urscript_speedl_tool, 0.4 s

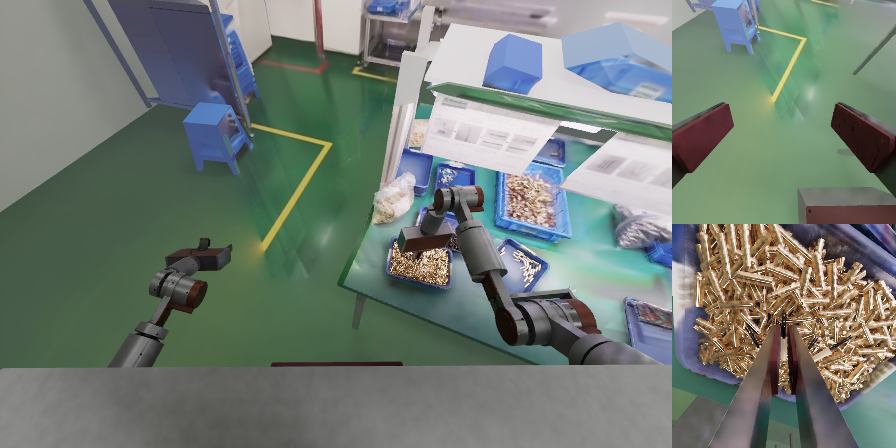R 275 845 475, 0 100 0, 99 0 15, 5. L -406 808 485, 1 68 73, 100 -2 1, 84. Base. Camera 886, 0 81 59, 100 0 0

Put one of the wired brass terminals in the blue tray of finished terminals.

speedl(in_tool([0.003, -0.001, -0.004, 0.00, 0.01, 0.00]), a=5) # right
rq_move(245) # right
speedl(in_tool([0.000, 0.000, 0.000, 0.00, 0.00, 0.00]), a=5) # left
rq_move(0) # left
set_base([0.000, 0.000, 0.000])
